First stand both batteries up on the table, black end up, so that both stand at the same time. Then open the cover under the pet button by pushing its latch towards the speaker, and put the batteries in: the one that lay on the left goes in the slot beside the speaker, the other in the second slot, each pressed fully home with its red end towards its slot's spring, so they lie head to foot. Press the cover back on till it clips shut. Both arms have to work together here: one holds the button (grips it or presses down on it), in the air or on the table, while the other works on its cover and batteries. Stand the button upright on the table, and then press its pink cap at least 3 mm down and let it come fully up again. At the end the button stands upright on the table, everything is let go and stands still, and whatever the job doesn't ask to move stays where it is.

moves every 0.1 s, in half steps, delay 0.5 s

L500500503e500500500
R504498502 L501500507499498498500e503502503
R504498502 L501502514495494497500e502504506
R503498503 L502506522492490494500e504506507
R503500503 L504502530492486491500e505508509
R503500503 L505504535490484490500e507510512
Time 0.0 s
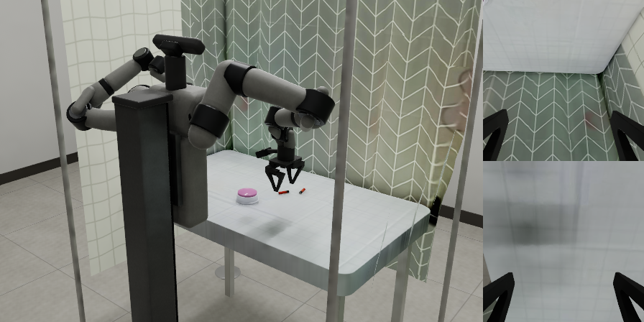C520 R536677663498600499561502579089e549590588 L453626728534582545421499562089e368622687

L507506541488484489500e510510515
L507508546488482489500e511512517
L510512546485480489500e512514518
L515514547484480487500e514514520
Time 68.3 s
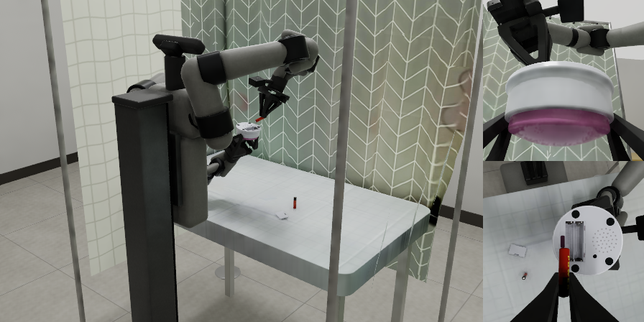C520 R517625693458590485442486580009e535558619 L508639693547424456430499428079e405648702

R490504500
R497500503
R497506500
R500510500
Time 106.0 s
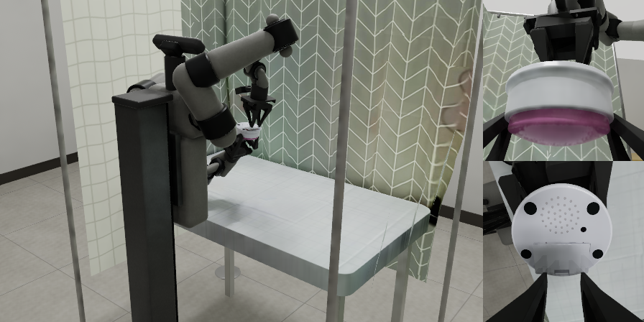C520 R512632689490599508581503559013e526548612 L508639693547424456430498428079e405648702

R494522502
R493524504
R493526504
R490530503
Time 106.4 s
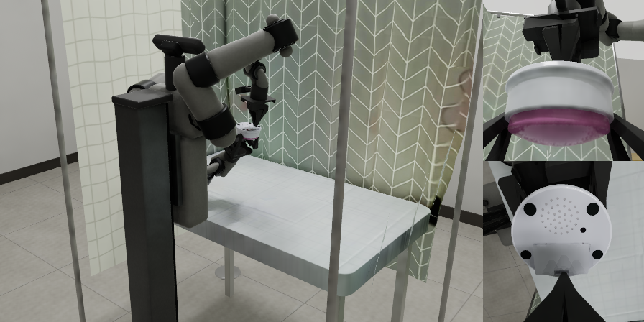C520 R512632689490599508581503559000e526548612 L508639693547424456430498428079e405648702

R492522499
R493514498 L500494500
R496496495 L502490499
R499478493 L502490499
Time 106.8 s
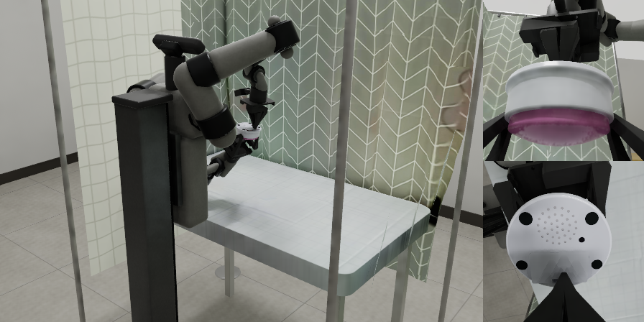C520 R511636691491599510580502560000e527549614 L508639693548424456430498428079e405648702

R505476488 L502492499
R507482486
R509490485 L500506503
R511490488 L498510504
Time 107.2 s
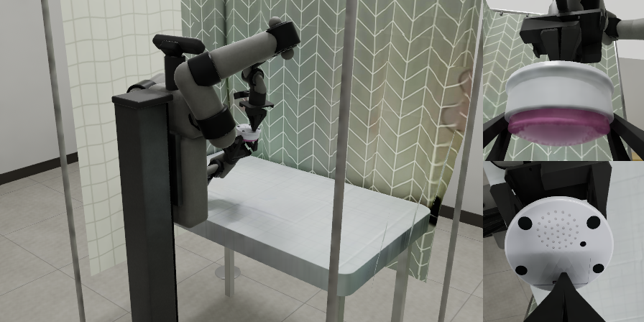C520 R511637691491599509580502559000e527549614 L508640694549424456431497428079e405648701

R512492490 L498508504
R510494490 L498506501
R510494490 L498504501
R510494490 L500504500
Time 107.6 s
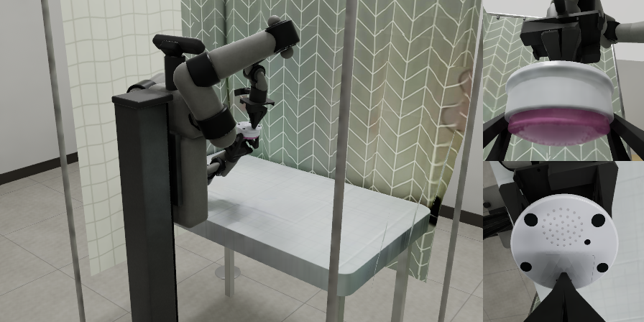C520 R511633689488599509580505560000e527548612 L508638693547423456430499428079e405648702

R508494491
R505498493
R505498496
R503500497
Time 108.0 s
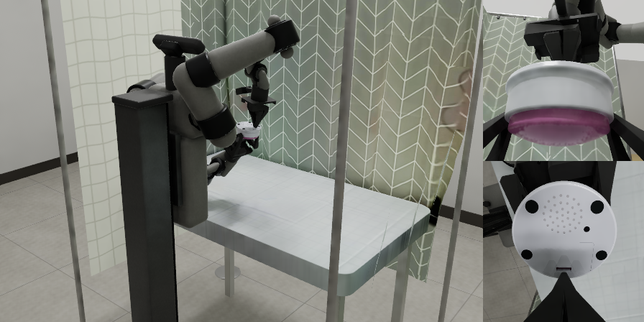C520 R512632687488599509580504560000e527548609 L508638693547423456430499428079e405648702

R503500497
R503498497
hold
hold
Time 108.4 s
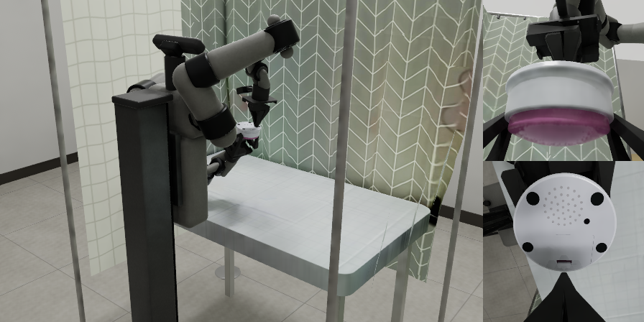C520 R513632687488599509580504560000e527548608 L508638693547423456430498428079e405648702

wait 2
R515486487
R528472474
R545468463
R551472458
R548480461
R546478462 L498506501511506501490
R548480458 L498510501523510499490
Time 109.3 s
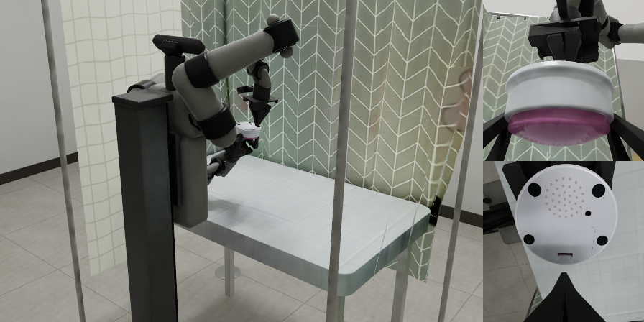C520 R517629683489599508580504560000e526547603 L508638693547424456430498428079e405648702

R547480459 L501508504526510500490
R547480459 L501508504526510500490
R547478456 L501514502528512500490
R547480459 L501514504527510501490
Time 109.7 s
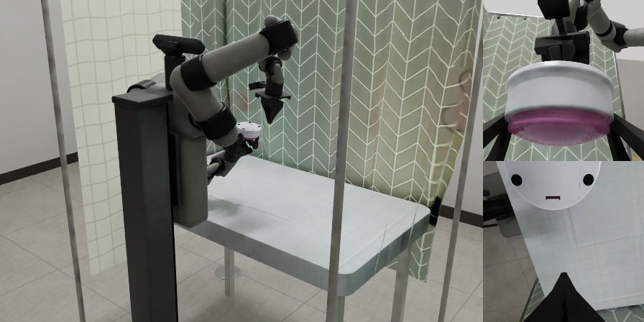C520 R525625675489599507580505559000e524547593 L508639693547424455430499429079e406647702

R537478469 L504514505531512500490
R531476475 L503522503537514504490e517490514
R520482486 L504524507539512504490
R510492497e505508491 L501524507538510505490
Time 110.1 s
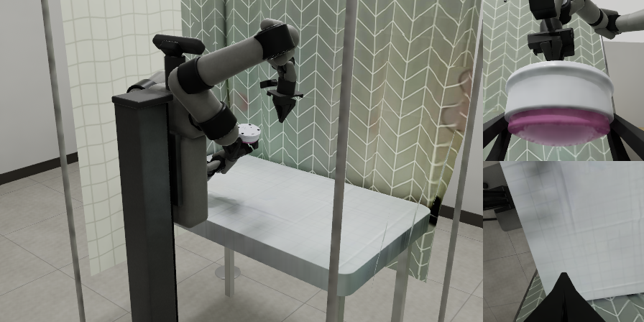C520 R534622666489599507580505560000e521548582 L508643694544435438425511435079e408645705

R504498502e509506498 L502524506539510507490
L502524509540510508490
L502522512542508510490
L500524510540506511490
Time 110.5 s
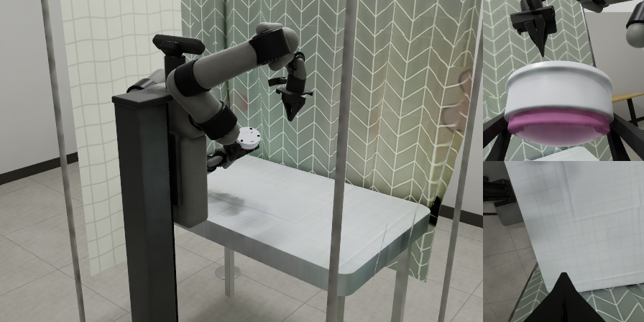C520 R540618660489599508580504559000e518550576 L507648695540453421420523445079e410643708

L500526510540504511490
L502528512539504512490
L502528512540504514490
L502526512540502514490e503446523
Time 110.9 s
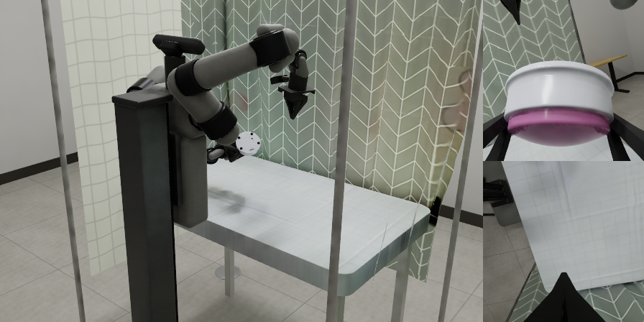C520 R540618661489599509580503560000e519551575 L507654696536479409414532459079e412638712

L500526513540502514490e502444522
L501522514540502511490
L503522516539500512490
L501524507538502515490
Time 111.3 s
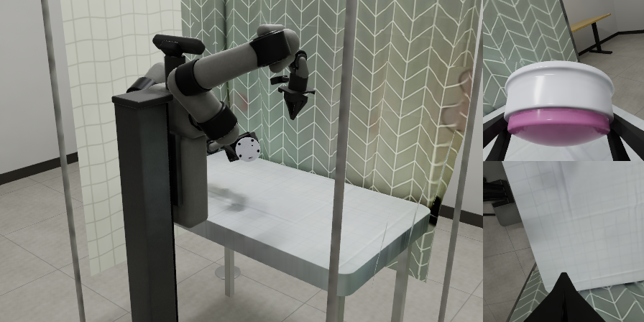C520 R540618661489599509580504560000e519551575 L507661697533508406410534472079e413631716

L501524507540502514490
L503520510539500512490
L503522510539500512490
L502524509539502512490
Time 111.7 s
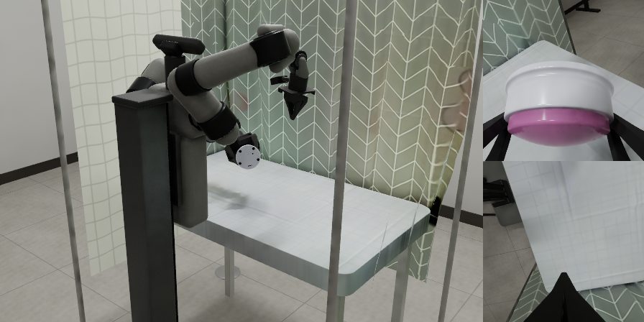C520 R540618661489599509580504560000e519551575 L507667700530536412407531482079e413622719

L502522509539502512490
L503520510540502511490
L502522509540504511490
L502522509540504511490
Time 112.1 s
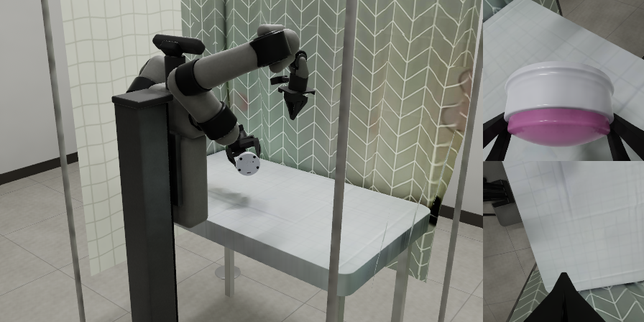C520 R540618661489599509580504560000e519551575 L506674701522564427403524491079e413614721

L505522509540504508490
L508518504539506507490
L508518504539508507490
L508520504539510507490
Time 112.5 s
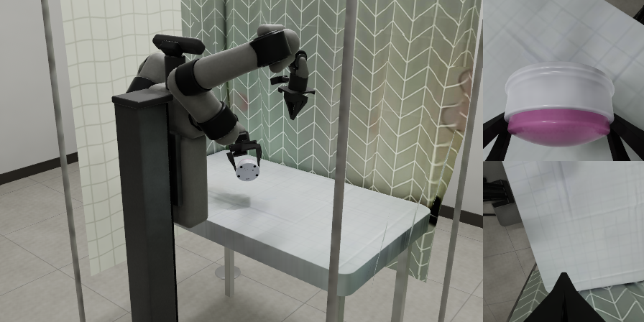C520 R540618661489599509580504560000e519551575 L506680703515582444401516498079e414610722

L510520502539512504490
L507520502539512504490
L506518501540514501490
L507518502538516499490
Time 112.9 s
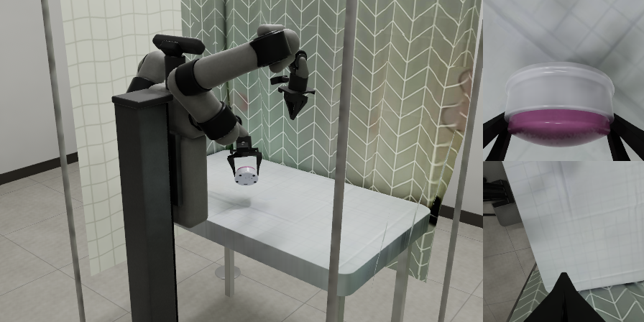C520 R540618661489599509580504560000e519551575 L505686705507595469400508505079e417606722

L508520501537518498490
L510520502537518495490
L510520500535520492490e517514496
L508518501534520490490e515516496
